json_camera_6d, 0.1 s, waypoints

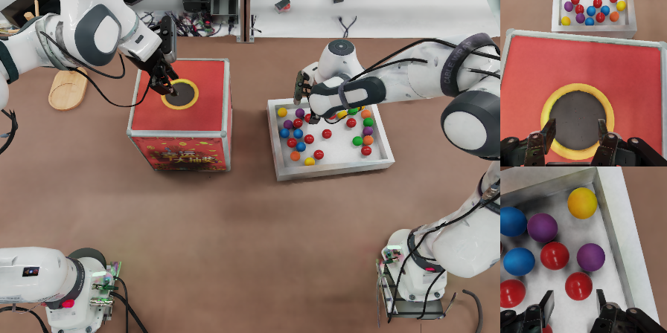R 238 -193 1124, -2 37 93, 17 -91 37, 51. L -219 -232 849, 32 33 89, 10 92 -38, 51. Camera 1027, 2 -38 -92
{"right": {"position": [0.238, -0.193, 1.124], "rotation": [-0.986, -0.164, 0.042, 0.168, -0.914, 0.370], "gripper": 0.051}, "left": {"position": [-0.219, -0.232, 0.849], "rotation": [0.941, -0.215, -0.261, 0.104, 0.919, -0.381], "gripper": 0.051}}

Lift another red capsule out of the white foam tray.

{"right": {"position": [0.233, -0.190, 1.142], "rotation": [-0.987, -0.156, 0.046, 0.162, -0.911, 0.380], "gripper": 0.050}, "left": {"position": [-0.218, -0.232, 0.849], "rotation": [0.939, -0.214, -0.268, 0.101, 0.920, -0.379], "gripper": 0.052}}
